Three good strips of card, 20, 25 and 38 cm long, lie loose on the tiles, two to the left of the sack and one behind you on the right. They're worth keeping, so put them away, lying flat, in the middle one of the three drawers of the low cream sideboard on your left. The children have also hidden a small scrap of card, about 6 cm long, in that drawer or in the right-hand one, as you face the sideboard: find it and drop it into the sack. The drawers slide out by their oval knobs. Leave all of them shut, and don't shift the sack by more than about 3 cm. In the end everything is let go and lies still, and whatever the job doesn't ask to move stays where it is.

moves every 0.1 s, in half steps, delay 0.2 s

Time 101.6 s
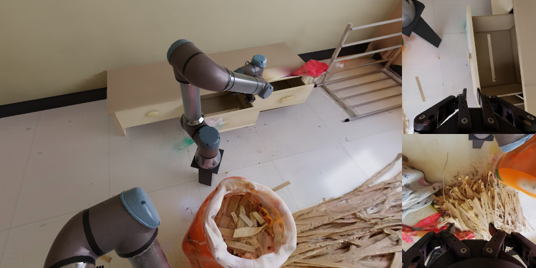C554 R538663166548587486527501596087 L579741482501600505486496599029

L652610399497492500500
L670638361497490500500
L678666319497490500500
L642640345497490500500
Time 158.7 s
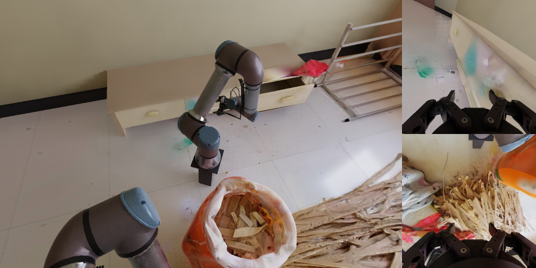C554 R538663166548587486527501596087 L524794524431563536512461591087

hold
L504480476
L512460451
L522450448
L535446454
L564430458504502489500
L594414460508502478500
L620398457513502466500
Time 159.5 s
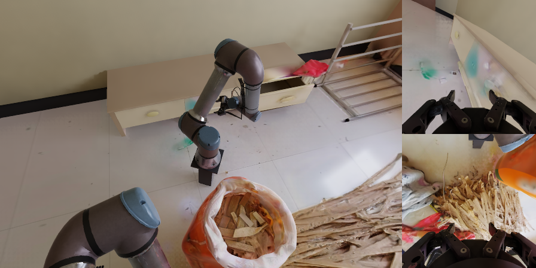C554 R538663166548587486527501596087 L525789519431563536512461591087

L637388456514502457500
L609412463512502464500
L613412462512502461500
L618408461514502460500
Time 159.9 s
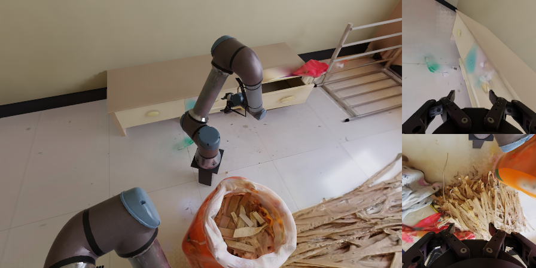C554 R538663166548587486527501596087 L539777514439568540508455589087

L629400459516502456500
L641390455518502452500
L610414464512502461500
L613412462511502460500
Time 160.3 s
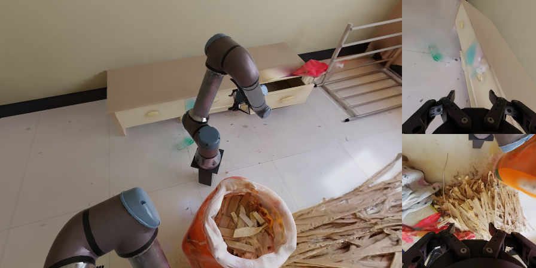C554 R538663166548587486527501596087 L553766510451575544500449586087

L618410461513502459500
L631400458513500453500
L644390455515500449500
L613412465511500460500
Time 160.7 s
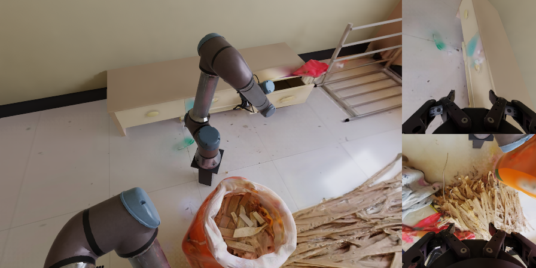C554 R538663166548587486527501596087 L567755506465580549492445583087

L617410464511500460500
L621406461510502458500
L622406463511502457500
L622404463511502457500
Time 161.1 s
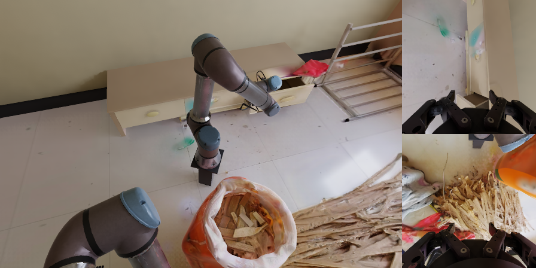C554 R538663166548587486527501596087 L580745502478582553483443580087

L591428469508500468500
L562452478505500478500
L535472487503500487500
L519486492502500493500
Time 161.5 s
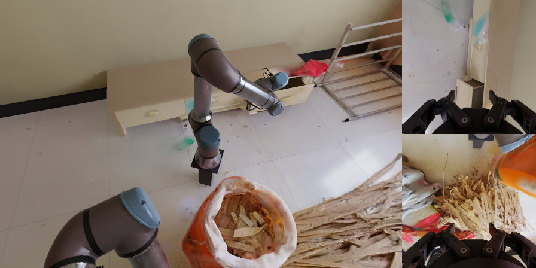C554 R538663166548587486527501596087 L595733498493582557473443578087

L511492494
L506496495
L503498497
hold
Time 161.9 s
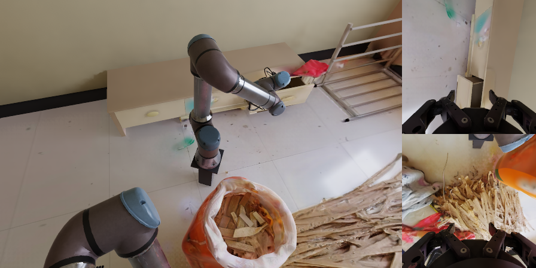C554 R538663166548587486527501596087 L598731497496581558471443577087

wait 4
L507504502
L533506512499500496500
L573514523500500490500
L621524538502500483500
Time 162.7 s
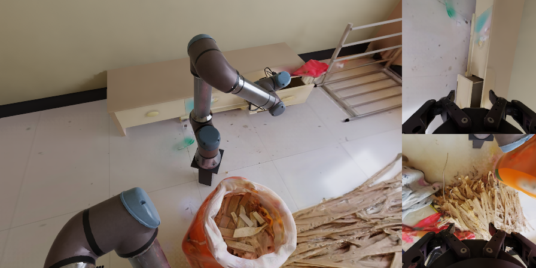C554 R538663166548587486527501596087 L599730496497581559470443577087

L669540553502500477500
L709560567504500471500
L741586577505500465500
L693574562504500473500
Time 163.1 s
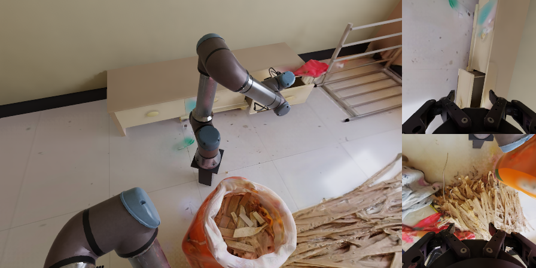C554 R538663166548587486527501596087 L612733500502581559467445577087

L702596567506500469500
L709622572506500467500
L666602558504500473500
L676630563506502469500
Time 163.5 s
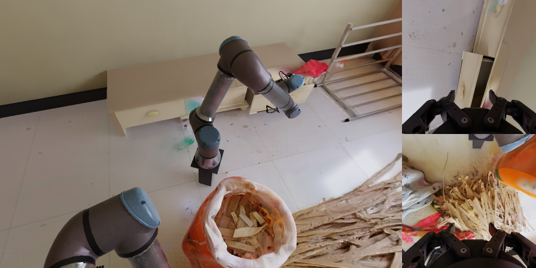C554 R538663166548587486527501596087 L634741508511579560461447576087

L677654565506502467500
L679684568507502464500
L638652552507502471500
L624664551507502471500
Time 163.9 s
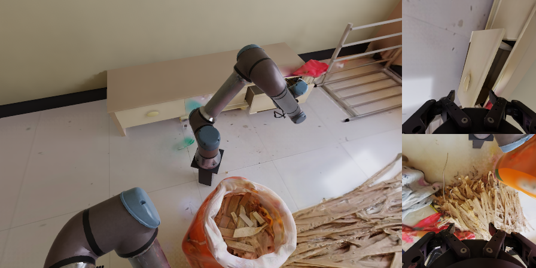C554 R538663166548587486527501596087 L659757516522575562454452574087

L606670545507502471500
L594676542507502471500
L577672535506500472500
L557652529505500475500
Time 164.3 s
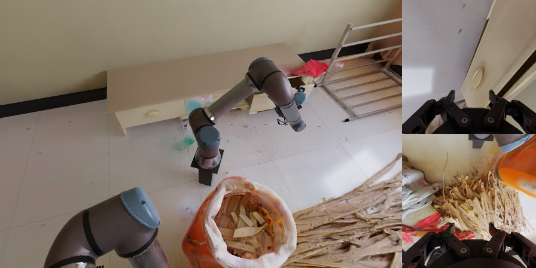C554 R538663166548587486527501596087 L676777523532569564448456573087

L536616519503500482500
L521578514503500487500
L511546507502500493500
L505526503
